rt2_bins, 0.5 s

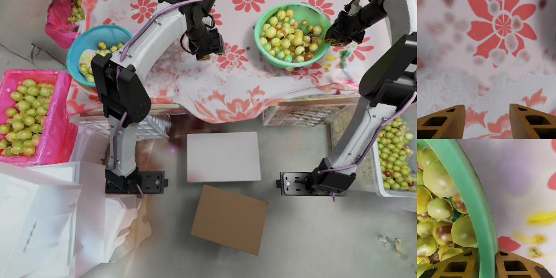R 493 -386 460, 21 24 -95, -32 -90 -29, 11. L 431 23 490, 13 -32 -94, 5 -94 33, 36. Camera -4 0 1077, 23 6 -97, 1 -100 -6

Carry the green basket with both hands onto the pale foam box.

0 115 177 127 129 128 163 255 128 128 128 128 128 128 159
